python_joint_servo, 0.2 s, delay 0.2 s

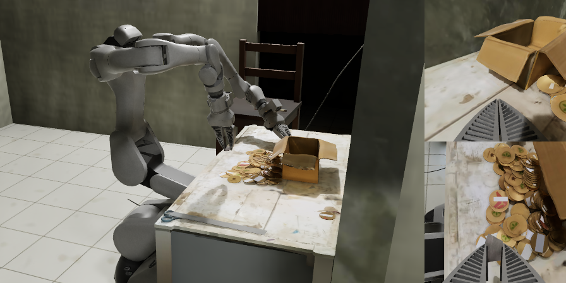R joints 23 -39 -103 -122 87 -64 9, 415 14 132, 10 29 -95, 99 -8 9, 21. L joints -10 73 155 -69 -94 -35 -39, 592 405 39, 69 -55 -47, -63 -78 0, 0. Camera 959 -1667 796, -32 88 -34, 94 34 0
right.servo_j([0.402, -0.686, -1.796, -2.134, 1.519, -1.112, 0.156])
right.gripper.move(0.021)
left.servo_j([-0.173, 1.270, 2.707, -1.205, -1.635, -0.619, -0.680])
left.gripper.move(0.000)

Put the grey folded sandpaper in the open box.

right.servo_j([0.362, -0.557, -1.763, -1.855, 1.858, -1.074, -0.188])
right.gripper.move(0.016)
